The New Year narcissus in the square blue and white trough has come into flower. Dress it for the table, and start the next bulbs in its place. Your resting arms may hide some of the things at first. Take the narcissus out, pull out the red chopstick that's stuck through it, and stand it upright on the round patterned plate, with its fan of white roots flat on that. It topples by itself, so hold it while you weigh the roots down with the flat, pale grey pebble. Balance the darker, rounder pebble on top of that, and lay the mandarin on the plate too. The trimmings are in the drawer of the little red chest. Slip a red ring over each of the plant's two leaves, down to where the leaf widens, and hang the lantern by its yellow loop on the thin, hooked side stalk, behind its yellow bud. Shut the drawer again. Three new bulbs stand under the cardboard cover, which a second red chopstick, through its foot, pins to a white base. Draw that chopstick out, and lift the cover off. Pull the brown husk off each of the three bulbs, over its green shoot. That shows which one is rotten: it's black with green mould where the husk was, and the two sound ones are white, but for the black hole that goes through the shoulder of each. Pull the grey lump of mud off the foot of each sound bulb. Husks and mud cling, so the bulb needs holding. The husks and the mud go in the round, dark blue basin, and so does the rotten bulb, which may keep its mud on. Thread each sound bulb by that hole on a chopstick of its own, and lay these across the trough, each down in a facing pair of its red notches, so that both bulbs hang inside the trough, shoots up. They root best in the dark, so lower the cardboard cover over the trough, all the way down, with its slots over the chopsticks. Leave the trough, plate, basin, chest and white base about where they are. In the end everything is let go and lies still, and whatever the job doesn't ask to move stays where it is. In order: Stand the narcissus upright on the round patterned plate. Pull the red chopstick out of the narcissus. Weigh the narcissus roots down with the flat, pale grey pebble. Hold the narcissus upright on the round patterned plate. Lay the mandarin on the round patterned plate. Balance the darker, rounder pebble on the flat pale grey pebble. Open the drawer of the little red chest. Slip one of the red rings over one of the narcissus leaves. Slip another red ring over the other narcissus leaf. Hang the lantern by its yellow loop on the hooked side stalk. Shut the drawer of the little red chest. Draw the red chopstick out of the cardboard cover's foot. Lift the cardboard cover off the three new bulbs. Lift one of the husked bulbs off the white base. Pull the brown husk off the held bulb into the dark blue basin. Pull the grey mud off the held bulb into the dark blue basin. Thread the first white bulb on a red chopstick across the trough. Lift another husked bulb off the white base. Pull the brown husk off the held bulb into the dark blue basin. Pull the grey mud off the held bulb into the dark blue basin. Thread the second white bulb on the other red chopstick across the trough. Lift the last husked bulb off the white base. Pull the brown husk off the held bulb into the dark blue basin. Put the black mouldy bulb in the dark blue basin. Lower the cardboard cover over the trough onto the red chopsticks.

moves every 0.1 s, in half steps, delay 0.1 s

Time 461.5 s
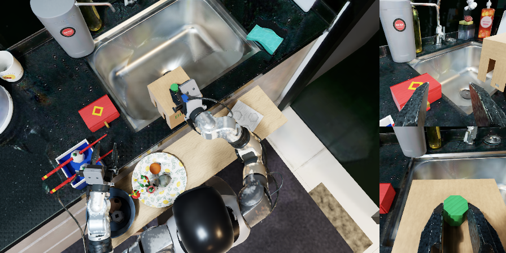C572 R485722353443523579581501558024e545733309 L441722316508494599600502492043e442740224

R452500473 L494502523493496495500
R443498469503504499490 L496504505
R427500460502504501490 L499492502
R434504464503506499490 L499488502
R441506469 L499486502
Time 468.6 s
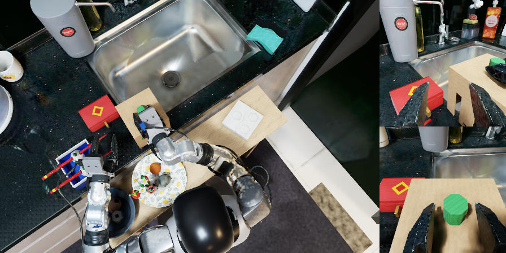C572 R462730340447522582584498555044e525738302 L441722319507497600600500493043e439738229

R499496502
hold
hold
hold
hold
hold
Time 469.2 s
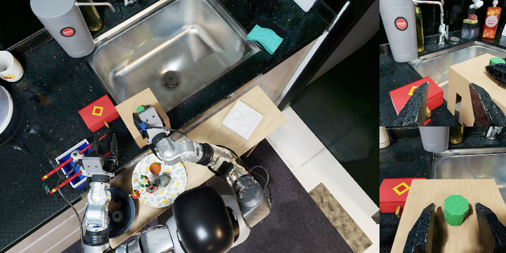C572 R462730340447522582584499555044e525738302 L441722319507497600600500493043e439738229

hold
hold
R506472489503494499500
R513444481503488499500
R509446480502488501500
R522462491503478503500
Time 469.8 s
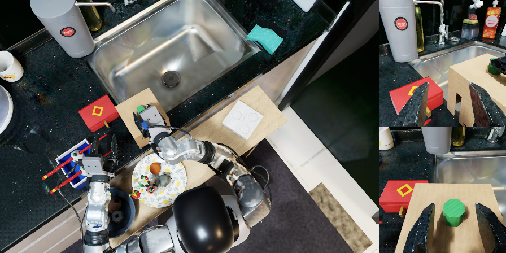C572 R463724338443521579581500559044e528737304 L441722319507497600600500493043e439738229

R539474505507468505500
R548478508510458508500
R547486504507454509500
R545490505507454511500 L517492523498508499500
R542492506507456511500 L535486546494514500500
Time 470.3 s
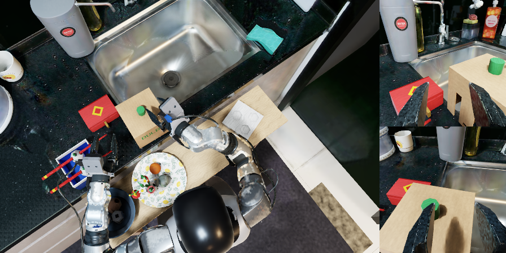C572 R474721341423516562562500578044e543736307 L441721320508496600600501492043e438737232

R528490505507470511500 L530496542490512499500
R528490510506472513500 L536512542482512498500
R533496514506470513500 L545512546479514499500
R533498520503480510500 L538508537482512498500
R529498519504476512500 L540520531473508499500
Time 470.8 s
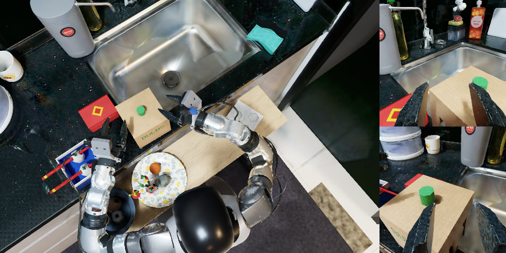C572 R481721342409507541542501591044e557736306 L451716330519502598598502481043e435733243

R532502518504470512500 L547518529470506500500
R533504522504480508500 L541514521476506502500
R529500519504482508500 L537526515472504501500
R526502516504482508500 L534520512474502502500
R528506518504484508500 L538510511476504502500
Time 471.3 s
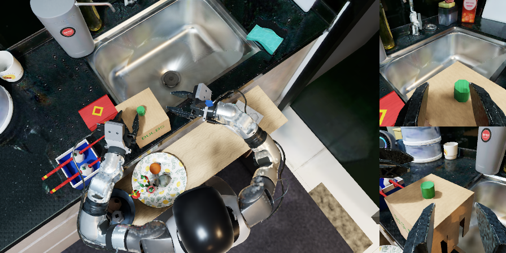C572 R485721344403500523523502597044e561735305 L460717335523517596597501477043e434728253

R524506517502486507500 L529514508478502501500
R517506512501492504500 L520514505483500500500
R517506512501492504500 L510512501490500499500
R518500508502488505500 L504506501
R519502511502488505500 Le506510513
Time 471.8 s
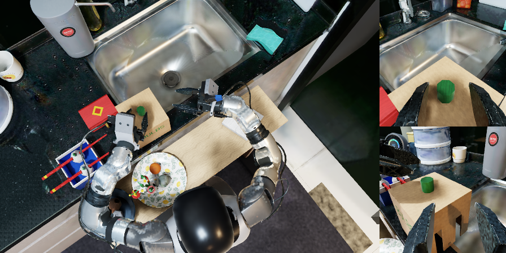C572 R489723346401496513513502599044e562735305 L465719336523527594597500476043e435726259

R518498510502488505500 Le506512513
R515496512504488506500 L496494499
R514496509502488505500 L492492499
R508494507503494503500 L496496501
R505494504 L496496501
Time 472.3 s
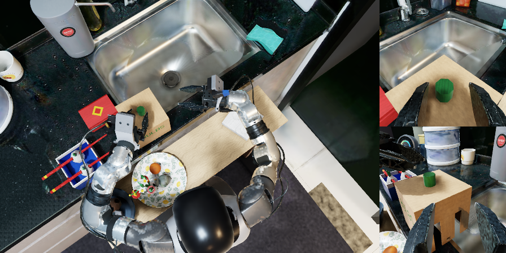C572 R492725348400493505505502600044e560734306 L465720336524528593597499476043e436727260

R499492502 L497496501
R499490502 L497494501
R499492502 L496494501
R499490502 L497496501
R499490502 L497494501
R499490502 L497494501
R500490500 L497494501
R499490502 L497494501
R500490500 L497494501
R500490500 L497494501
R499490502 L497494501
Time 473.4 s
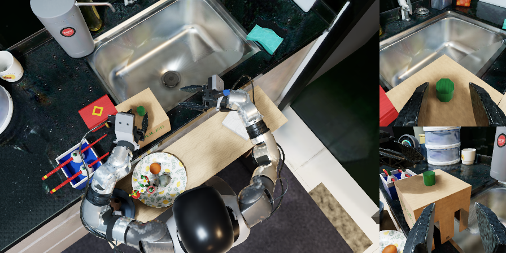C572 R492725348400493505505501600044e560734306 L465720336523528593597499476043e436727260

R500490500 L498496499
R500490500
R499490502
R500490500
R500490500
R499490502
R500490500
R500490500
R499490502
R500490500
R500490500
R499490502
R500490500 L501514509
R502490501 L501526515500502500500
R500490500 L500530517
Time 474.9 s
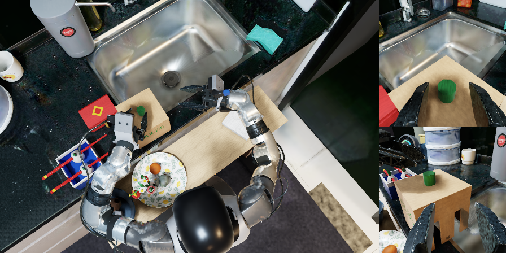C572 R492725348400493505504501600044e560734306 L464721337523527593597499476043e436728261

R500490500 L501528515
R499490502 L502522513
R500490500 L504520512
R502490501 L503518510
R499490502 L504514508
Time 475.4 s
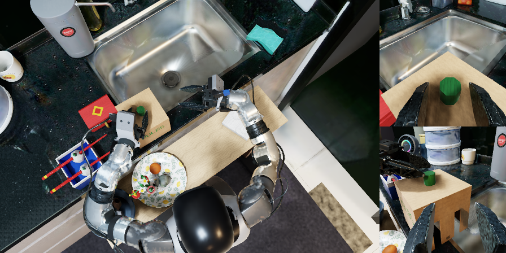C572 R492725348400493505504501600044e560734306 L464725339523527593597500476043e437731261

R499490502 L504514508
R501490503 L506516508
R501490503 L506516508
R501490503 L505510504
R501490503 L504506501
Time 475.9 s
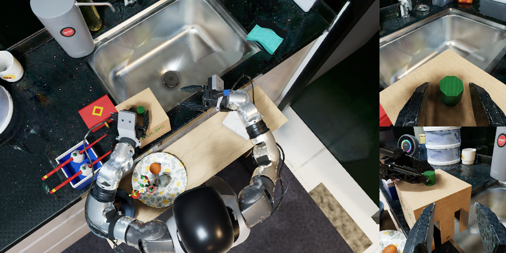C572 R492725348400493504504501600044e560734306 L464728341523527593597500476043e438732261

R501490503 L504504501
R500490500 L504504501
R500492500 L504504501
R500494500 L504504501
R501494498 L504504499
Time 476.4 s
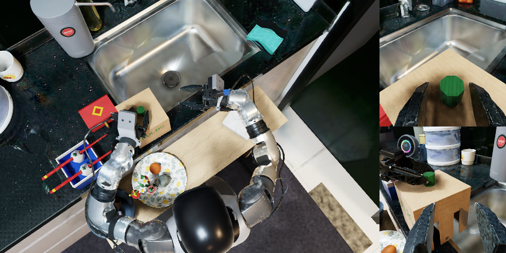C572 R492724348400492504504500600044e560734306 L464728341523527593597499476043e438732261

R501494498 L504504499
R500494500 L504502499
R500494500 L504502501
R500496500 L506502500
L504502499
L506502500
L506502500
L506502500
L506502500
L506502500
L506502500
L506502500
L506502500
L506502500
L504502499
L504500499
L504500499
L504502501
L504502499498502499460
L504502499498502499460
L504500501498502499472
L502500501500502500478
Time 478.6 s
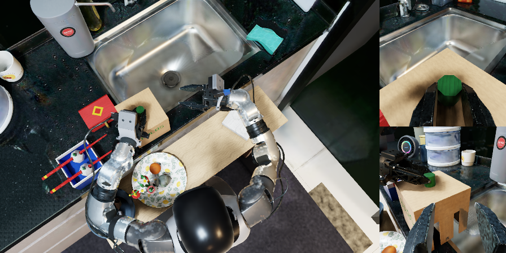C572 R492724348400492504504500600044e560733306 L465728341523528593597499476023e438732261

L503502499500502500478
L504502499500502500478
hold
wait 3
L501476498
L499450497
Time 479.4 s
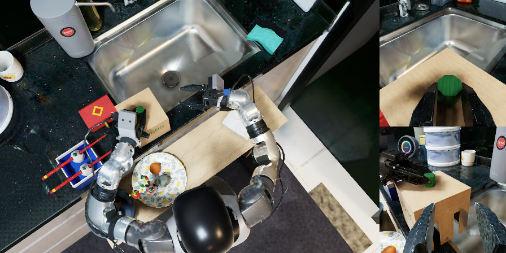C572 R492724348400492504504500600044e560733306 L465727341524528593597500475023e437731261

L483418481506498496490
L465400467513496494490
L449392452515492493490
L449392446518494491490
L447416445513496492490
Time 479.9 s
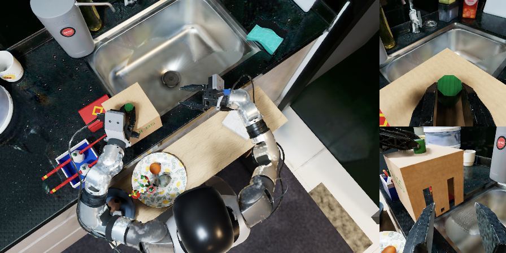C572 R492724348400492504504500600044e560733306 L457707334519520596598502480023e435723258

L451440447511498493490e491488465
L450454449508498494490e494494468
L466470465506500496490
L458476464503498497490
L449482459503496497490
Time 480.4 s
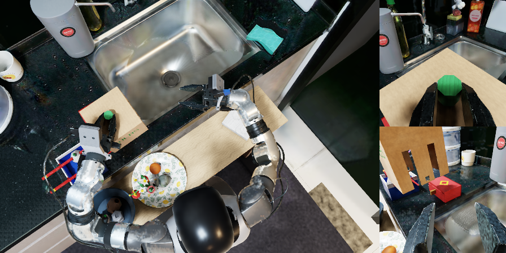C572 R492724348400492504504500600044e560733306 L448697325519514597598501480023e433719250

L431478448503492497490
L455482465505496498490
L454482463
L447486458503496499490
L431484448501494498490
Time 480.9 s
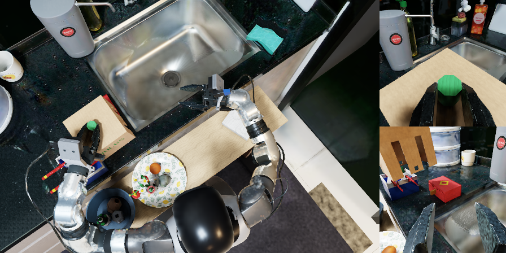C572 R492724348400492504504500600044e560733306 L436695316516513598599500484023e433718242

L429488450500496500490
L427500453496498499490
L435504462496498501490
L449510471495500502490
L462520480490502503490
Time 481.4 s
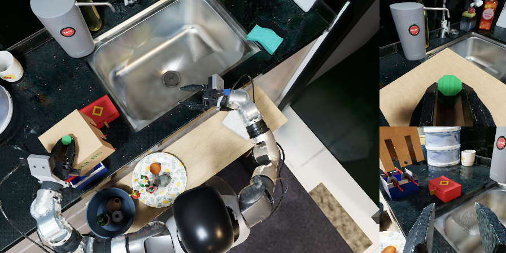C572 R492724348400492504504500600044e560733306 L422696307515516598599498485023e434715236

L469524485490502503490
L480514491493500502490
L485518495493500502490
L489516496493500502490
L487518495493500502490
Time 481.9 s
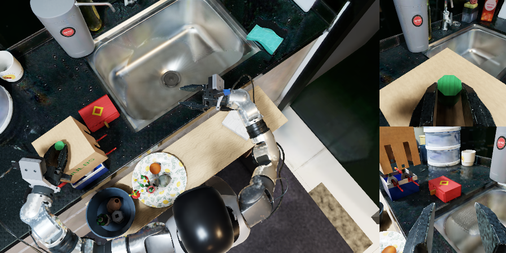C572 R492724348400492504504500600044e560733306 L417700305516521596599498484023e434714234

L487516495491500501490
L489516496491500501490
L489516496491500501490
L489514494493500502490
L491510495
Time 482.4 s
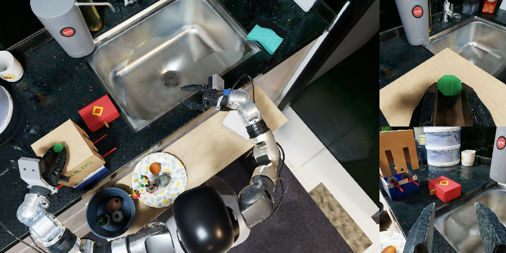C572 R492724348400492504504500600044e560733306 L415704304517526595599498483023e434713234

L495504496
hold
hold
hold
L499504497
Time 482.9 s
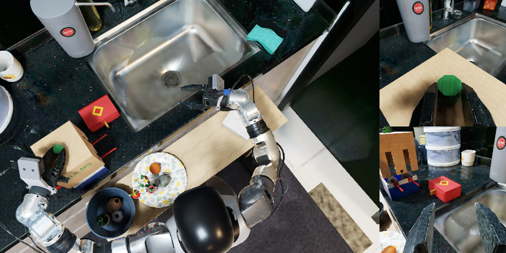C572 R492724348400492504504500600044e560733306 L415704304516527595599498483023e434713234

L499510497
L501510498
L501512498
L501512498
L501512498
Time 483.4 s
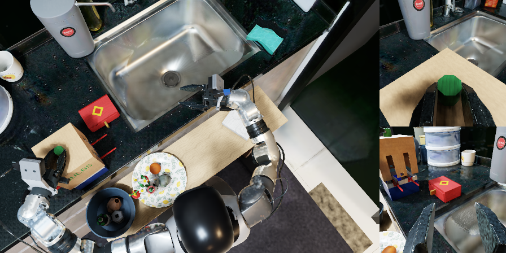C572 R492724348400492504504500600044e560733306 L414708303516528595599498484023e434716234

L503508499
L503508499
L500510500
L500514500
L500512500
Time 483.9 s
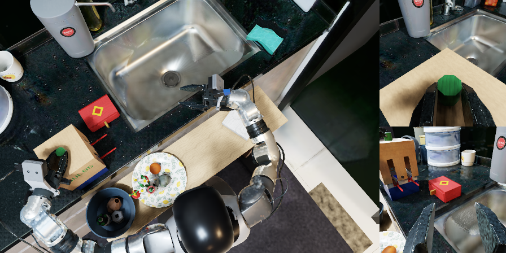C572 R492724348400492504504500600044e560733306 L414711303516528595599497484023e434719233

L502512501
L502510501
L502510501
L500510500
L500510500
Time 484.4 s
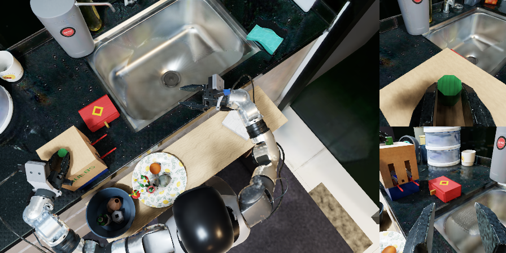C572 R492724348400492504504500600044e560733306 L415714303517528595599497483023e434722233

L500510500
L502512501
L502512501
L502512501
L500512500
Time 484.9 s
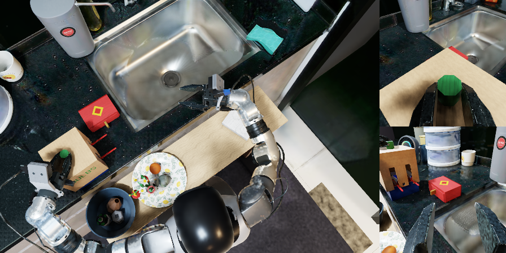C572 R492724348400492504504500600044e560733306 L415717303517528595599497483023e434725233

L500510500
L500510500
L503512499
L502512501
L502510501
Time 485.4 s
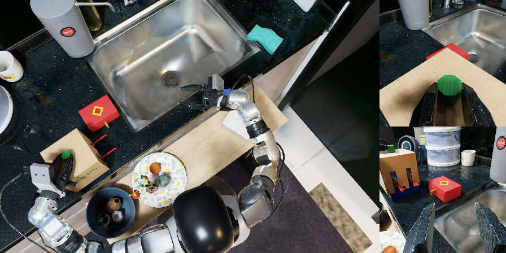C572 R492724348400492504504500600044e560733306 L415721303517528595599497483023e435727232

L500512500
L500512500
L500510500
L502512501
L503512499
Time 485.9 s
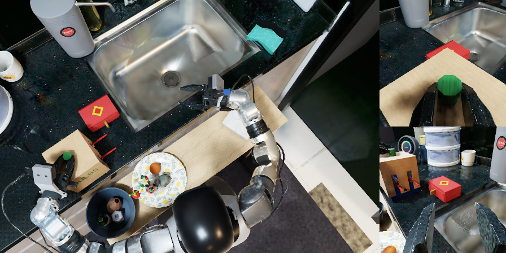C572 R492724348400492504504500600044e560733306 L415724303517528595599497484023e435729232

L502512501
L502512501
L502510501
L502512501
L502512501
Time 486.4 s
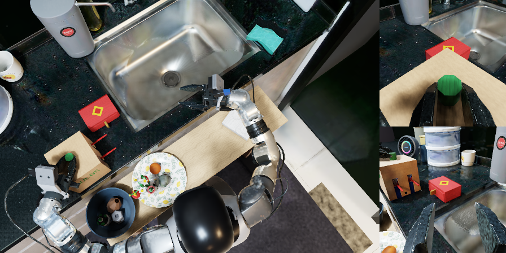C572 R492724348400492504504500600044e560733306 L415727303517528595599497484023e436731231

L502514501
L502508501
L502504501
L501504498
L501504498
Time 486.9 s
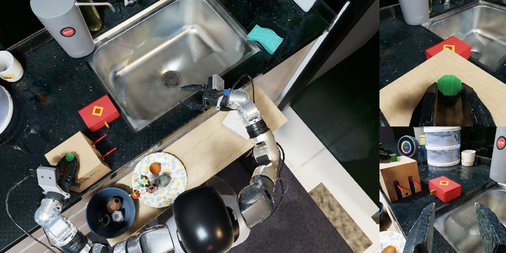C572 R492724348400492504504500600044e560733306 L415728303516527595599498483023e436733231

L501504498
L500504500
hold
L500504500
L500504500
L501504498
L501504498
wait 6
L502502501501500498528
L500502500501500498528
L500500500500500500522
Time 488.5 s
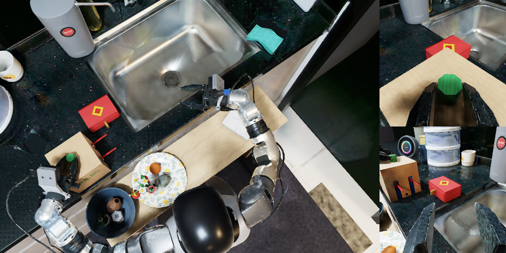C572 R492724348400492504504500600044e560733306 L415729303517527595599497484046e437733231

L501496503
L501494503
L501494503
L501494503
L501494503
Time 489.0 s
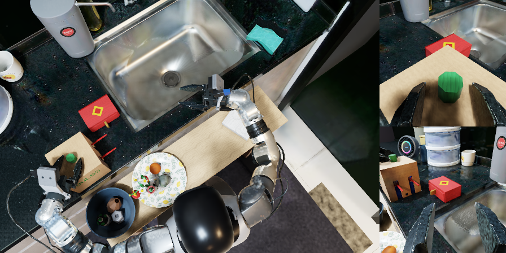C572 R492724348400492504504500600044e560733306 L415729303516528595599497484050e437733231

L501494503
L501494503
L501494503
L501492503
L501494503
L502496501
L502494501
L500494500
L500496500
L500496500
L500496500
L500496500
L500496500
L500496500
L500496500
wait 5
L500480489
L497460478
L496450463508500496500
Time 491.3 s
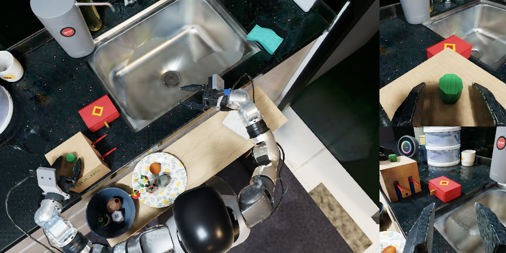C572 R492724348400492504504500600044e560733306 L414726301515528595599500484050e437732230

L496452452517502493500
L494462456521502495500
L495474466518500496500
L496484475513498498500
L497492480510500497500
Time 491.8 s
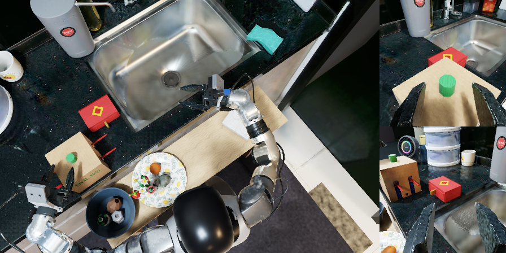C572 R492724348400492504504500600044e560733306 L413718293516516597599498484050e437731227

L500494483509500499500
L497494484507500498500
L497496484507500498500
L498496489
L498500493
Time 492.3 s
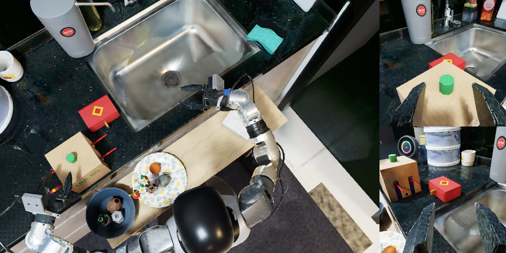C572 R492724348400492504504500600044e560733306 L413716290517510598599499483050e438733226

L499506497
L498506499
L500506500
L500506500
L500506500
L500506500
L500506500
L500506500
L500506500
L500506500
L500506500
L500504500
hold
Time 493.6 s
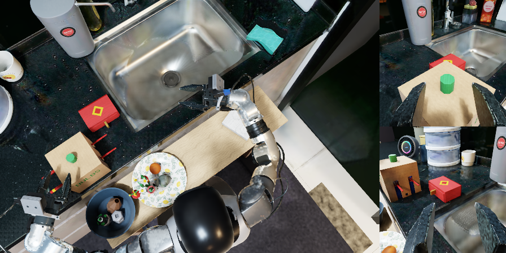C572 R492724348400492504504500600044e560733306 L413716289516510598599499484050e438733225

hold
hold
hold
hold
hold
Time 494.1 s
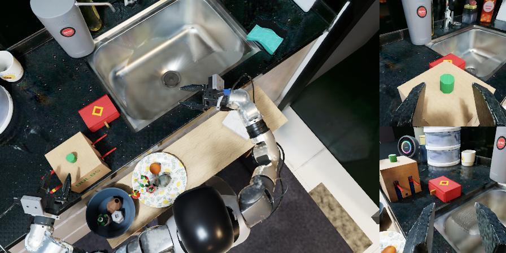C572 R492724348400492504504500600044e560733306 L413716289517510598599499484050e438733225

hold
hold
hold
hold
hold
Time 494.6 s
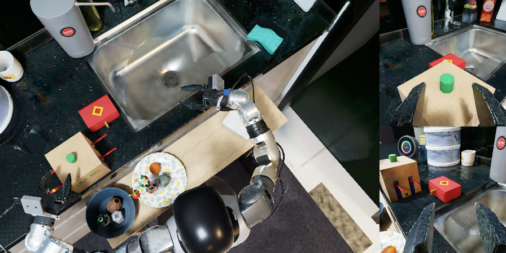C572 R492724348400492504504500600044e560733306 L413716289517510598599499483050e438733225

done
